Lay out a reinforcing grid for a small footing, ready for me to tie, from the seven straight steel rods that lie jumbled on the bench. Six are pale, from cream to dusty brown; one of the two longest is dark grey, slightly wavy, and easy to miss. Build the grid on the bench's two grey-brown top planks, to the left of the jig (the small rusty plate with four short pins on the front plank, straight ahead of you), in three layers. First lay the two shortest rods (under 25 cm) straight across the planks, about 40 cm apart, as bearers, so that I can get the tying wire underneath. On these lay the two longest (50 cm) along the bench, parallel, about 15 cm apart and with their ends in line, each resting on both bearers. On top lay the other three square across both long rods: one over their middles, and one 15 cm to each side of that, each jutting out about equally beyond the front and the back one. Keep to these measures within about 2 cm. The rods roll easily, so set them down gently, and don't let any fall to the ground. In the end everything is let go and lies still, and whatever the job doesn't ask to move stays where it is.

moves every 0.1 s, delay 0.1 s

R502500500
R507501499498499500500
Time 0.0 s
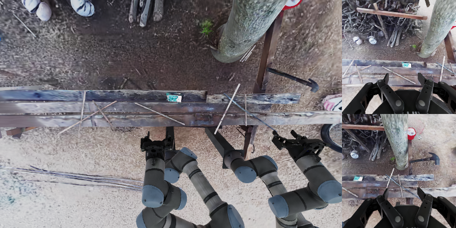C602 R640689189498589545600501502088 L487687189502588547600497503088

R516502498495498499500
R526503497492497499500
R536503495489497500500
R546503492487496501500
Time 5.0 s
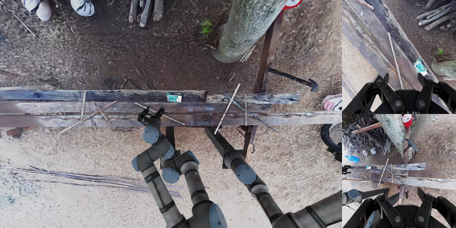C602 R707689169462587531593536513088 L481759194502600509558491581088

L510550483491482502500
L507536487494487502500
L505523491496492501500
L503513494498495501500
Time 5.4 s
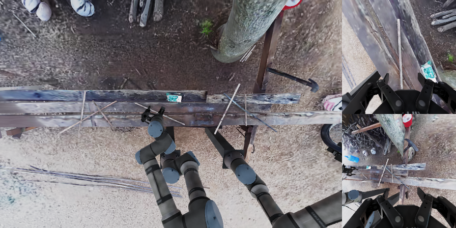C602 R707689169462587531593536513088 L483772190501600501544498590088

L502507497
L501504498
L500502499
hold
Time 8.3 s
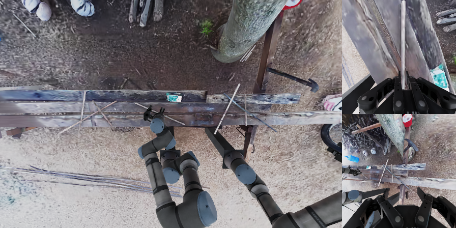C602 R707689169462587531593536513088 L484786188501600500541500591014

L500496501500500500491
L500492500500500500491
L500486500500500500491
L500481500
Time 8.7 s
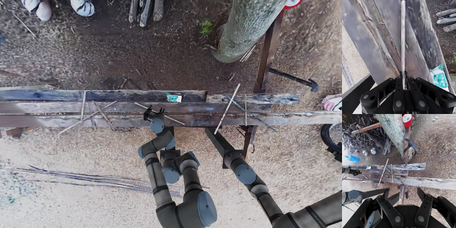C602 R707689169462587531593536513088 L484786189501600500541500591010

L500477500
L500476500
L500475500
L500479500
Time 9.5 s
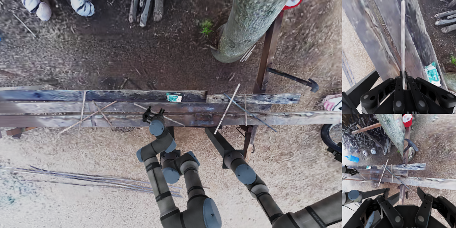C602 R707689169462587531593536513088 L484776189501600500541500591010

L500475500
L500479500
L500485500
L500491499
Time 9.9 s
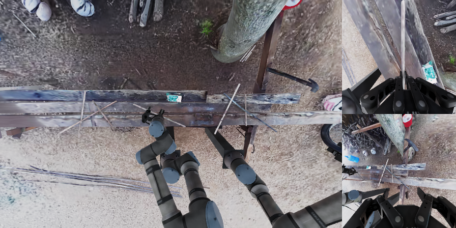C602 R707689169462587531593536513088 L484771189501600500541500591010

L500495499
L500497499
hold
hold
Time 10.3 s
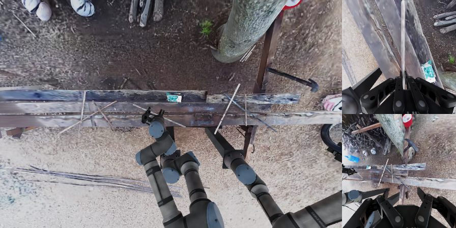C602 R707689169462587531593536513088 L484769189501600500541500591010

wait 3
L498501501
L495501502500503500491
L490501504500506500491
L483501506500509500491
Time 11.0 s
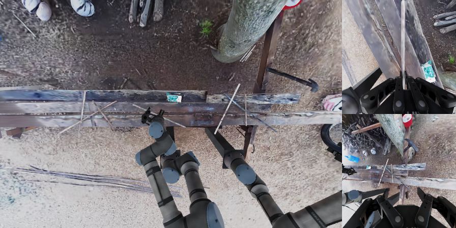C602 R707689169462587531593536513088 L484769189501600500542500591010

L476502508500513500491
L468502510500516500491
L461503511500519500491
L454503512500522500491
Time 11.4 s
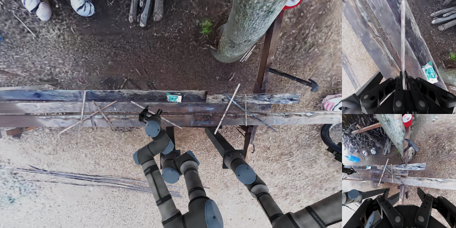C602 R707689169462587531593536513088 L479769190501600500550500586010

L448504512500525500491
L442505511500527500491
L438506510500529500491
L434507508500530500491
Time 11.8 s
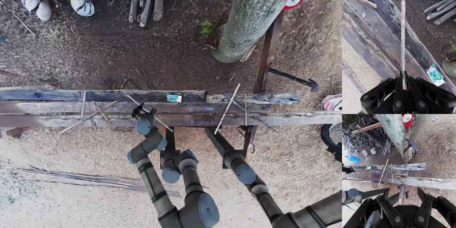C602 R707689169462587531593536513088 L467770193500600500566500575010

L431508505500531500491
L429509503500532500491
L428510500500532500491
L429511497500532500491
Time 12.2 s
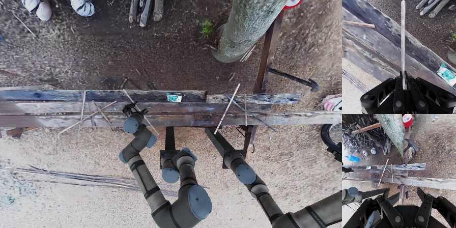C602 R707689169462587531593536513088 L450771194500600500583500555010

L430511494500531500491
L432511492500530500491
L435511490500529500491
L440511489500527500491
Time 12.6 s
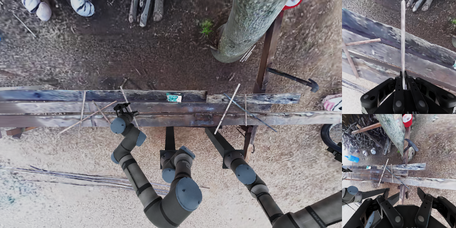C602 R707689169462587531593536513088 L434774192500600499595500532010

L445511489500524500491
L451511489500521500491
L459509489500518500491
L467508491500515500491
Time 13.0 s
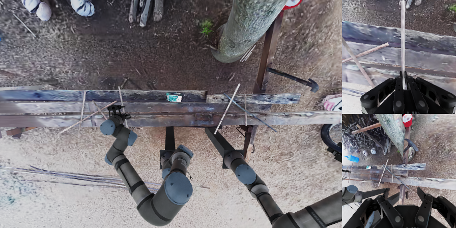C602 R707689169462587531593536513088 L420776189500600499599500512010

L476506493500511500491
L485504496500507500491
L491503498500504500491
L495502499
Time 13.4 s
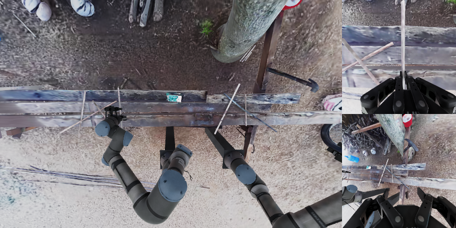C602 R707689169462587531593536513088 L414778187500600499600500501010

L498501499
hold
hold
hold
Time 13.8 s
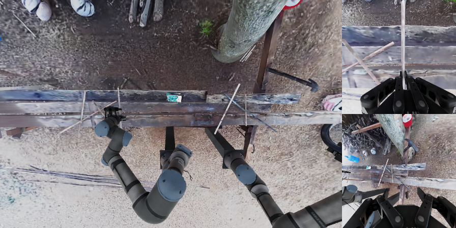C602 R707689169462587531593536513088 L413778187500600499600500500010

L500505500
L500509500
L500513500
L501516500
L501517500
L501518500
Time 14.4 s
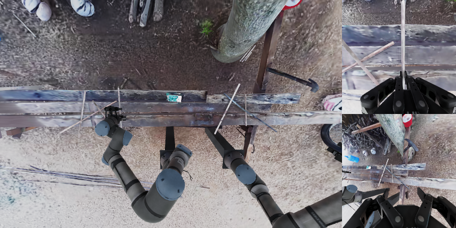C602 R707689169462587531593536513088 L413780187500600500600500500010

L501516500
L501515500
L501512500
L501510500
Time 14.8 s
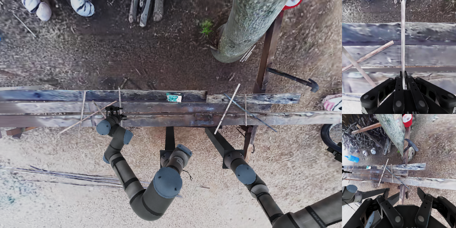C602 R707689169462587531593536513088 L413784187500600500600500500010

L501507500
L501506500
L501504500500500500528
L501502500500500500528
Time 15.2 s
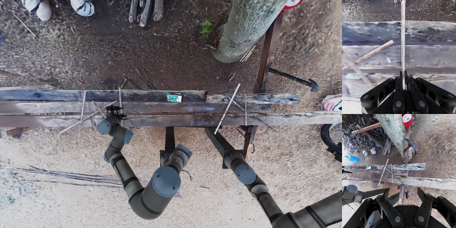C602 R707689169462587531593536513088 L413786187500600500600500500010

L501501500500500500528
L501501500500500500528
L501495500500500500517
L501489500
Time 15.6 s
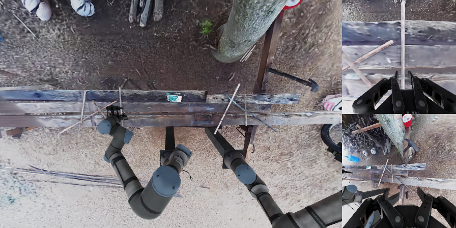C602 R707689169462587531593536513088 L413787187500600500600500500037

L501483500500500500510
L500477500500500500510
L500475500500500500510
L500479500500500500509
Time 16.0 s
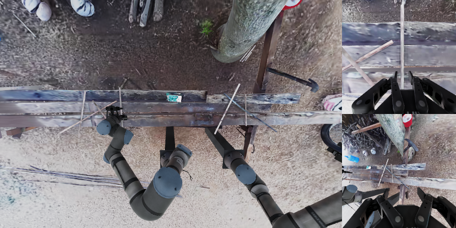C602 R707689169462587531593536513088 L413784187500600499600500500042

L500478500
L499478500
L499476501
L499479501
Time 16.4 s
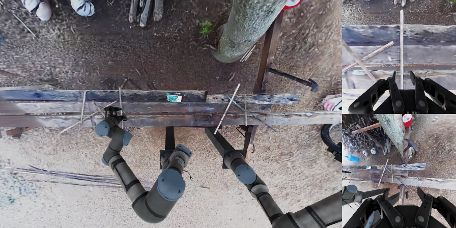C602 R707689169462587531593536513088 L413779187500600499600500500047

L499484501
L499490500
L500494500
L500496500
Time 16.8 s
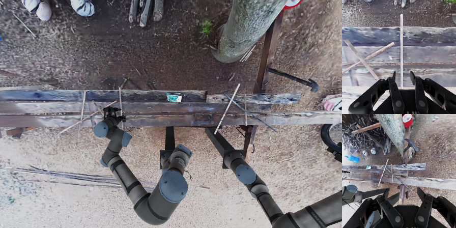C602 R707689169462587531593536513088 L413775187500600499600500500047

L500497500
hold
hold
hold
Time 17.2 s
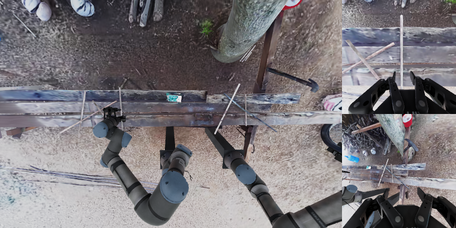C602 R707689169462587531593536513088 L413774187500600499600500500047

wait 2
L492501502501496500500
L474499506502487501500
L448497510504476501500
L424495512505464502500
L407494512506457502500
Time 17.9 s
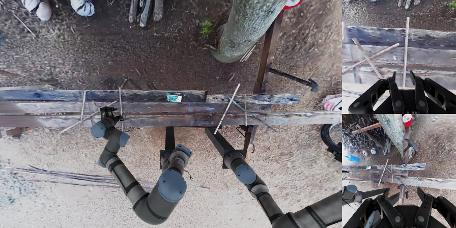C602 R707689169462587531593536513088 L408773188499600501600501509047

L405495509507456501500
L420497506506463501500
L444499503504474500500
L466500501503484500500
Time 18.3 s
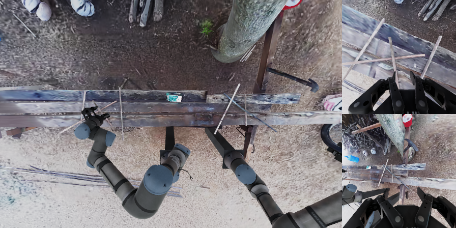C602 R707689169462587531593536513088 L386772190497600505591501542047

L482501500501492500500
L492501500501496500500
L496501500
L498501500
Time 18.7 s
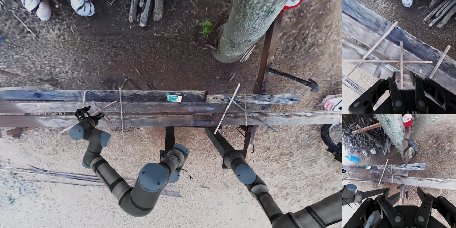C602 R707689169462587531593536513088 L380772190496600507586500551047

hold
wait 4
L501505499
L501510499
L501515498
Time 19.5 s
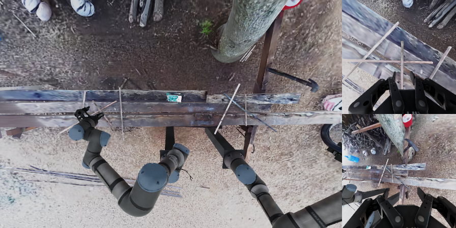C602 R707689169462587531593536513088 L380772190496600507586500551047

L502519498
L501521498
L501521498
L501521499
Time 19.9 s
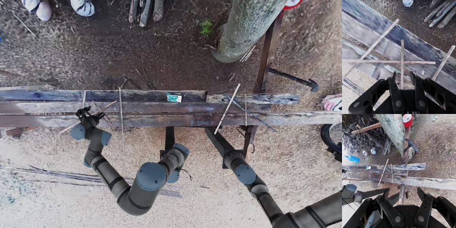C602 R707689169462587531593536513088 L380776190496600507586500551047

L500521500
L500519500
L500517501
L501513500
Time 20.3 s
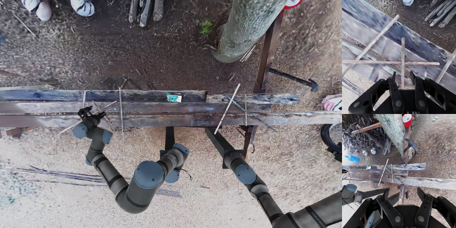C602 R707689169462587531593536513088 L380781190496600507586500551047

L501510500
L501508500
L501506500
L501504500
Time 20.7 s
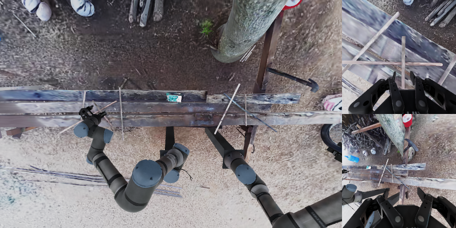C602 R707689169462587531593536513088 L379783190496600507586500551047

L501503500
L501502500500501500460
L501501500500501500460
L501501500500501500460
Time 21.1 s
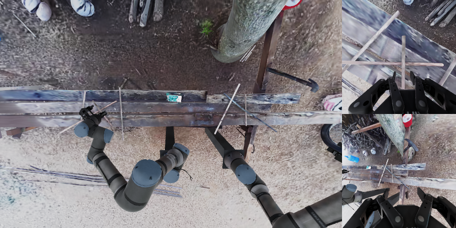C602 R707689169462587531593536513088 L380784190496600507586500551047

hold
L500500501500500500468
L500500501500500500483
L500496500500500500491
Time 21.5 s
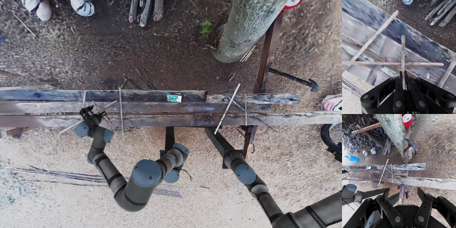C602 R707689169462587531593536513088 L380784190496600507586500551010

L500492500500500500491
L500486500500500500491
L499480500
L499475500
L499473500
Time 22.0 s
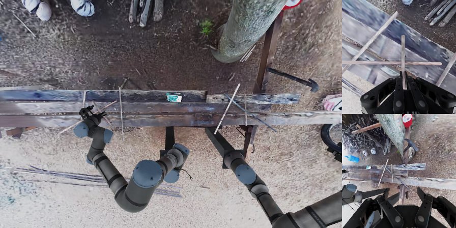C602 R707689169462587531593536513088 L380782190496600507586500551010

L499473500
L499477500
L499477500
L499477500
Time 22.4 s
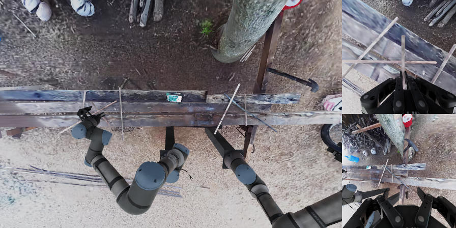C602 R707689169462587531593536513088 L380777190496600507586500550010

L499475500
L499474500
L499473500
L499478500
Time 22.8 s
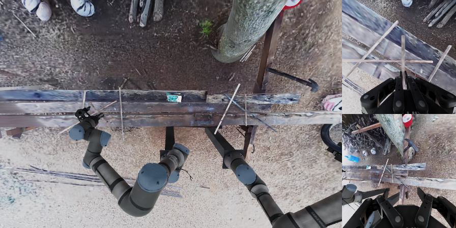C602 R707689169462587531593536513088 L380772190496600507586500550010

L499483500
L499489500
L499493501
L499495501
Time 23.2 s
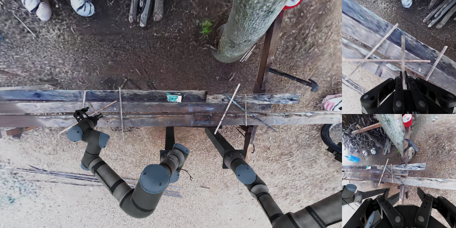C602 R707689169462587531593536513088 L380768190496600507586500550010

L499496500
L499497500
L499498500
hold
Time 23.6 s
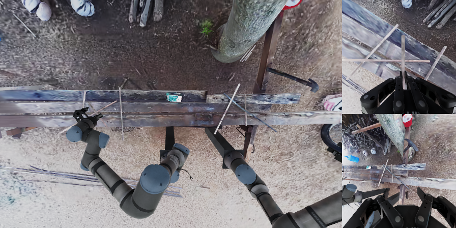C602 R707689169462587531593536513088 L380767190496600507586500550010

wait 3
L512503501500503500491
L542508503498512499491
L584517502496524499491
L624525498494535499491
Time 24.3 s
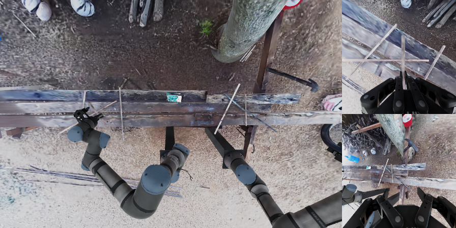C602 R707689169462587531593536513088 L383767190496600507588500548010

L608522497495531499491
L622526489494535499491
L619526482495535499491
L604524481495531499491
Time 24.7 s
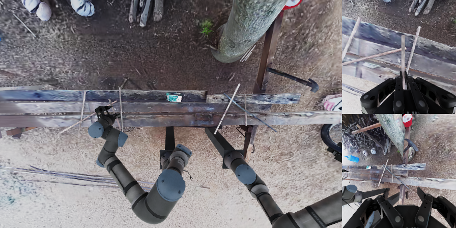C602 R707689169462587531593536513088 L410773190498600503597501523010

L576518484497523499491
L548512488498514499491
L526507493499508499491
L513504496499504500491
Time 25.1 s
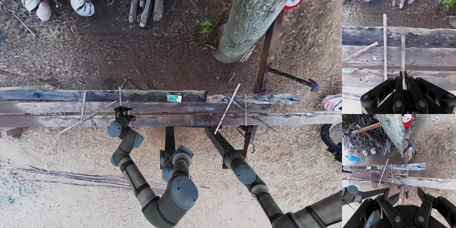C602 R707689169462587531593536513088 L430777187500600501600500502010

L506502498
L503501499
hold
hold
